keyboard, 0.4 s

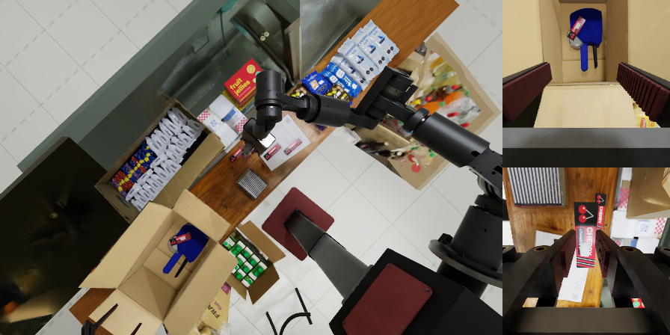R -1 841 114, -12 99 -6, -75 -4 66, 25. L -374 689 -416, 21 94 28, 80 0 -60, 83. Camera 980, 0 100 5, 100 0 0

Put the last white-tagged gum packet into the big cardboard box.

R> a47 r67 s83 k6 e8 j8 x10 L> z3
